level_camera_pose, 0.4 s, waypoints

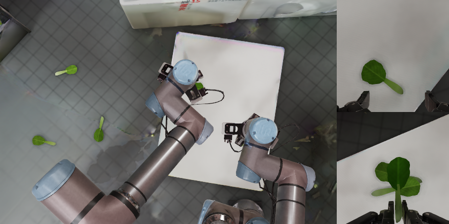R 244 1220 -18, 0 100 0, -55 0 -84, 15. L 16 1236 156, 0 100 -1, -88 -1 -48, 88. Camera 1340, -4 100 4, 100 4 0
R561805246500600500445500416015 L504809289500600499412499452088

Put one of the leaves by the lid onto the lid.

R561805246500600500445500416000 L504808289499600499406499465087
